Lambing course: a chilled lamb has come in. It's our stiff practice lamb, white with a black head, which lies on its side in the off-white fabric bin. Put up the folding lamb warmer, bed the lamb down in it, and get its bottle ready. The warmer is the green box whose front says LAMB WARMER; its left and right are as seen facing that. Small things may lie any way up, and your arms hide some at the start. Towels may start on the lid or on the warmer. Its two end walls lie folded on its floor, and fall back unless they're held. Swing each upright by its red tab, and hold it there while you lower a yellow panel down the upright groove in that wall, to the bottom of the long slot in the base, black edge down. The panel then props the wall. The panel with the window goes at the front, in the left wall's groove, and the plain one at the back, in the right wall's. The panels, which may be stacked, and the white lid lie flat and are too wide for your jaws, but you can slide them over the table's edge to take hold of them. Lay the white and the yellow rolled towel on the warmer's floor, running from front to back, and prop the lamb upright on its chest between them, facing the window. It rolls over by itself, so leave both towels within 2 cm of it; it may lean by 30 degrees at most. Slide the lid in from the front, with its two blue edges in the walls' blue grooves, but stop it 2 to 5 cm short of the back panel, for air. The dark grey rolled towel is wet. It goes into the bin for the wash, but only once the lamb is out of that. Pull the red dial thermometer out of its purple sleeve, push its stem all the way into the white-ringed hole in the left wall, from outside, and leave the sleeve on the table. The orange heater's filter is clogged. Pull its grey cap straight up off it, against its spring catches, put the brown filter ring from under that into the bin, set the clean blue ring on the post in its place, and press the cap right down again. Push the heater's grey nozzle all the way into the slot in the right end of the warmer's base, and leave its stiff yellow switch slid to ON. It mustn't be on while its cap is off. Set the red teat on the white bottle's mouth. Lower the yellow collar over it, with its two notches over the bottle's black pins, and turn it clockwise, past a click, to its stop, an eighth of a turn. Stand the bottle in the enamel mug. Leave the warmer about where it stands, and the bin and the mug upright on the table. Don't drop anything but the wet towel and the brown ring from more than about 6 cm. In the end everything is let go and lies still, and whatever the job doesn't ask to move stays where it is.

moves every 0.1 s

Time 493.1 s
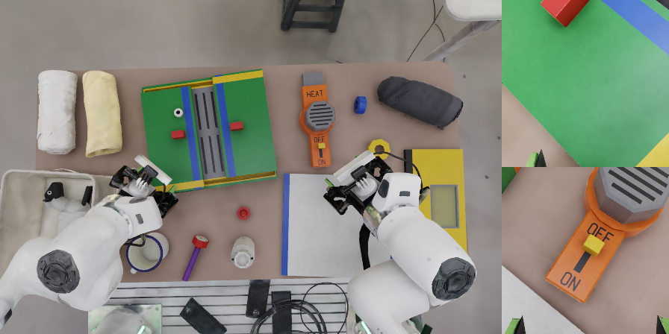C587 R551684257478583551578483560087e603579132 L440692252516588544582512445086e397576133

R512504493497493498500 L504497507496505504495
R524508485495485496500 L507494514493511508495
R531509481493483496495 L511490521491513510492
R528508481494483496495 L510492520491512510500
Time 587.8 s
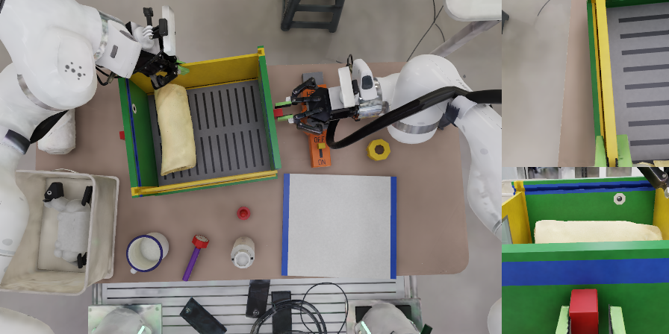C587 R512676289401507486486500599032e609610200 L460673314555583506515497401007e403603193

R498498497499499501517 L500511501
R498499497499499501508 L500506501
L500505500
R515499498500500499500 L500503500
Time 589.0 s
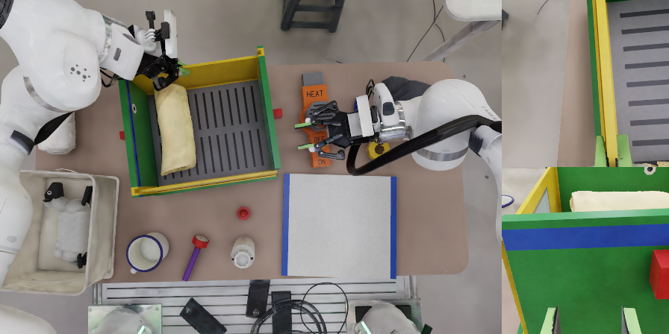C587 R524678273403520487487501599045e609596186 L459676314555583506515498401007e403603193

R502508461501501492500 L500503500
R501502475501501494500 L500503500
R499504477500500495500 L500503500
R498508473500500494500 L500503500
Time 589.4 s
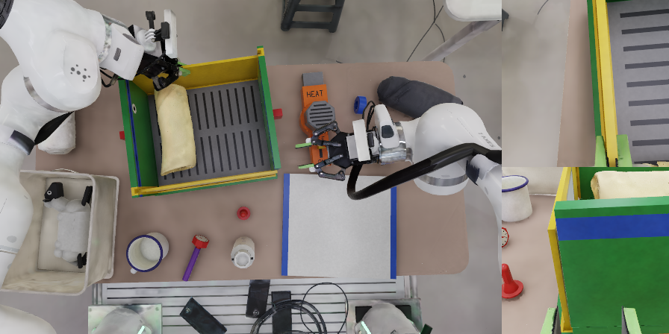C587 R524680261405529487487501599045e606589175 L459676314555583506515498401007e403603193

R497510462501501491500 L500503500
R497503474501501494500 L500503500
R494505477501501494500 L500503500
R492510476500501493500 L500503500
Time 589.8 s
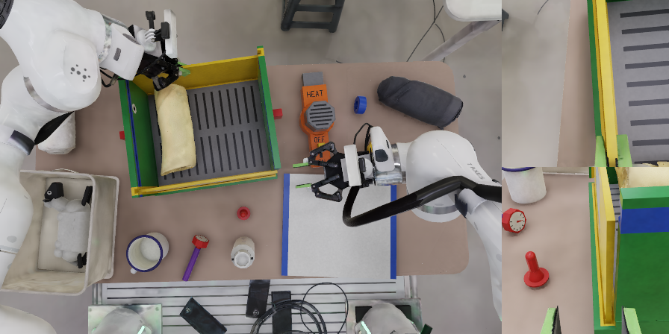C587 R523683250408538489488501599045e601584165 L459676314555583507515498401007e403603193

R487512465501501490500 L500503500
R490504477501501494500 L500503500
R489506482500501494493 L500503500
R485511481500501493493 L500503500
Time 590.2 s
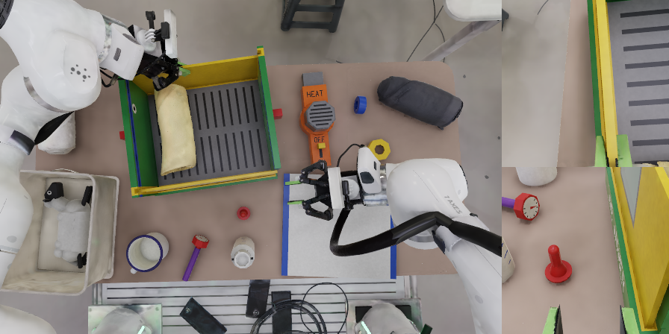C587 R518686240413548490489501599041e596581155 L459676314555583507515498401007e403603193

R478514473501501491500 L500503500
R484506481501501494500 L500503500
R489505489500501496500 L500502500
R489507493500501497500 L500503500
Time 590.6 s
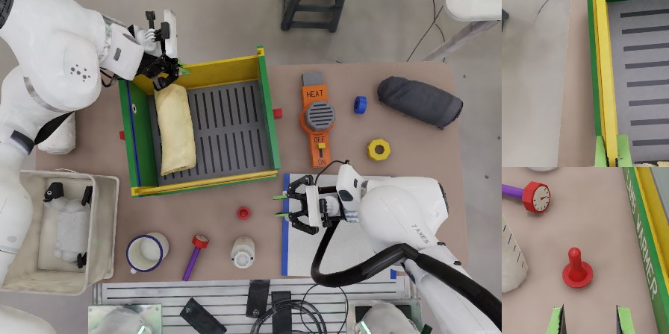C587 R511690233417555491490501600038e593580149 L459676314555583507515498401007e403603193

R485507491500500496500 L500503500
R487505492500501496500 L500502500
R493503495 L500502500
R494503495500500498500 L500502500
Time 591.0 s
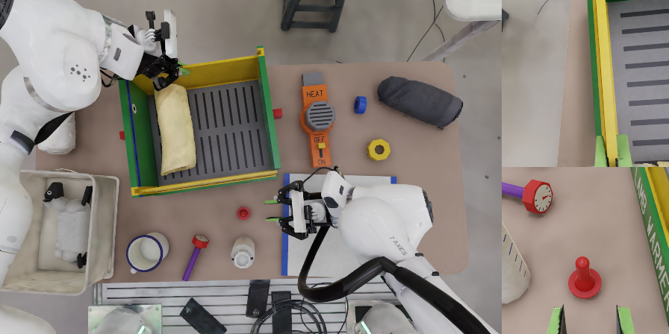C587 R507692230419558492491501600038e592580148 L459676314555583507515498401007e403603193

R494503495500500498500 L500502500
R494503496500500497500 L500502500
R494503496 L500502500
R494502496500500498500 L500502500
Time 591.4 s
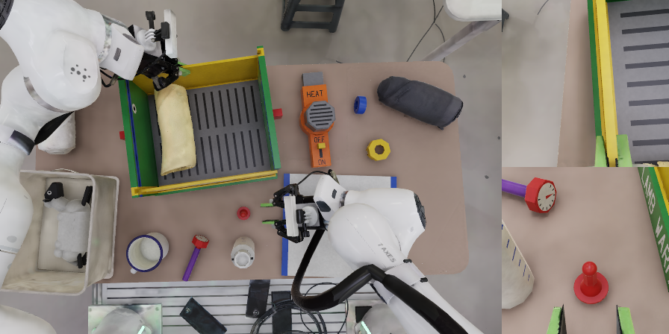C587 R504693228421561492491501600038e591580147 L459676314555583507515498401007e403603193

R497501498 L500502500
R498501499 L500502500
L500502500
L500502500
L500502500
L500502500
L500502500
L500502500
L500502500
L500502500
L500502500
L500502500
L500502500
L500502500
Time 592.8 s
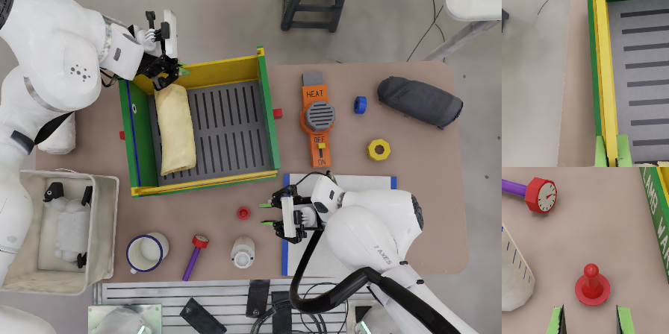C587 R504693228421561492491501600038e591580148 L459676314555583507515498401007e403603193

R490507500 L500502500500500501537
R479515499 L500502500500500501538
R473521500 L500502500500500501535
R475520501 L500496501500500500526
